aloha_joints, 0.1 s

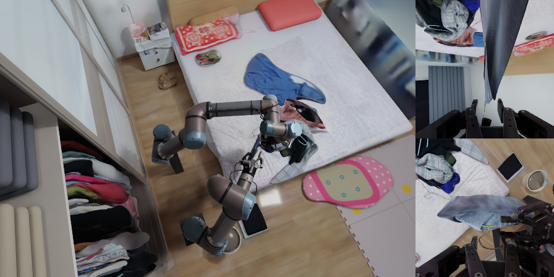R joints 69 -125 -45 -117 98 204, -565 5 662, 24 -24 -94, 72 70 0, 45. L joints -232 -121 -133 70 98 5, -530 32 600, -70 -71 -7, 71 -70 8, 39. Camera -74 370 1977, -13 -36 -93, -94 34 0
[-4.048, -2.109, -2.328, 1.218, 1.705, 0.083, 0.45, 1.199, -2.184, -0.794, -2.048, 1.702, 3.559, 0.52]

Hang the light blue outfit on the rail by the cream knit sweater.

[-4.028, -2.152, -2.235, 1.162, 1.686, 0.099, 0.45, 1.199, -2.184, -0.794, -2.048, 1.702, 3.559, 0.07]
